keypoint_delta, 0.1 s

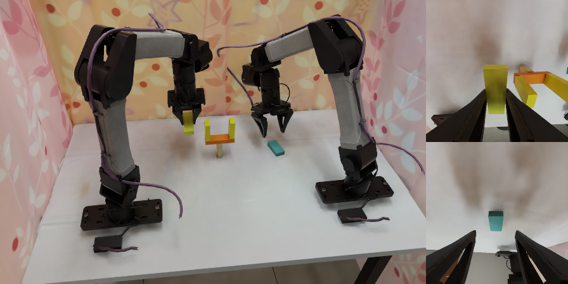R 194 675 856, 13 94 -32, 93 -1 37, 62. L -71 595 804, 2 100 5, 99 -3 10, 28. Camera 731, 0 64 77, 100 0 0

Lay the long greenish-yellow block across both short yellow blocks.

R500500500504500502496500498 L527454496477502478511499501
